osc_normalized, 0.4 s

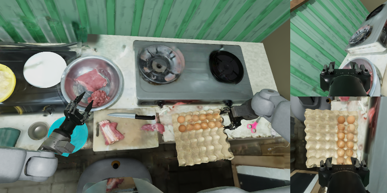R 314 -526 278, 0 1 -100, 100 10 0, 65. L 412 125 360, 87 -45 -20, -44 -54 -72, 53. Camera 147 20 1137, 32 -17 -93, -6 -99 16

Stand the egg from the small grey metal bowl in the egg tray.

[0.016, -0.195, 0.071, 0.003, 0.005, -0.001, -0.38, 0.000, 0.000, 0.000, 0.000, 0.000, 0.000, -0.06]
